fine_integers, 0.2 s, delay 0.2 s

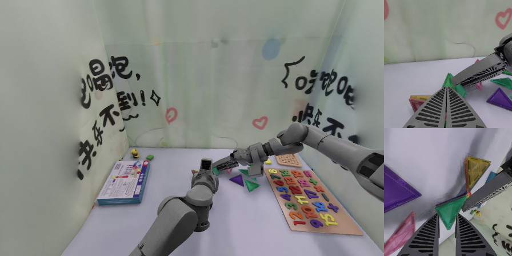R 447 -94 37, 19 79 -58, -33 61 72, 38. L 414 -50 47, 86 -18 -48, -21 -98 -1, 0. Base. Camera -120 24 584, 87 0 -50, 0 -100 0
44666,-9443,3739,-3138,25165,12178,3807,41442,-4957,4715,26003,-2737,15517,0,0,0,0

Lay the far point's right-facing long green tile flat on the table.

44926,-9790,4251,-3179,25166,12138,3216,41323,-5048,4524,26031,-2788,15419,0,-1,0,7
